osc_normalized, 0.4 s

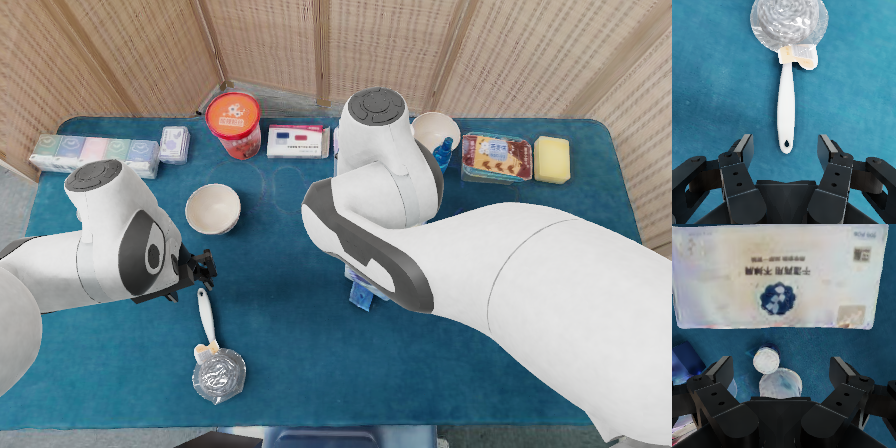R 551 11 129, -1 0 -100, -93 38 1, 85. L 365 312 90, -23 -12 -97, -47 89 0, 58. Camera 243 21 854, 36 4 -93, 13 -99 1

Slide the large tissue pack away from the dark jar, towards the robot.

[0.001, 0.003, -0.001, 0.000, 0.000, 0.000, -1.00, 0.003, 0.002, -0.005, 0.000, 0.000, 0.000, -0.36]
